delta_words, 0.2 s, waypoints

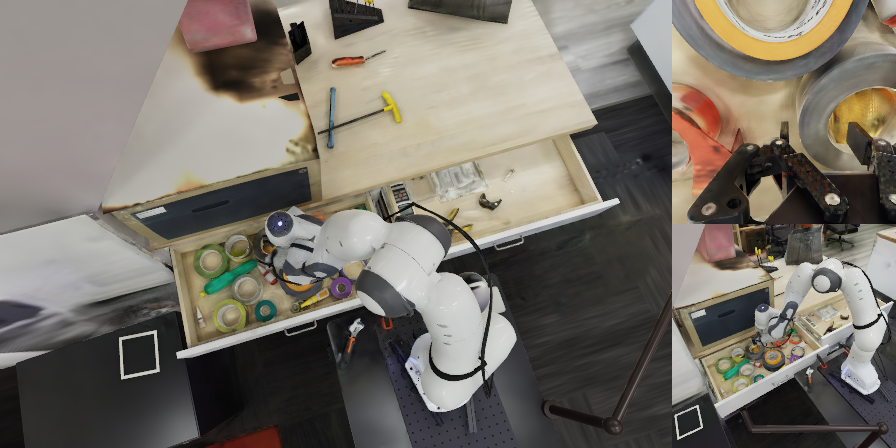R -165 1351 342, -6 99 12, -100 -5 -8, 57. Camera 1269, 0 96 29, 100 0 0

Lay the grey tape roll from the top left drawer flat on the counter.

R right 1 down 18 near 4 tipleft 2 close 1
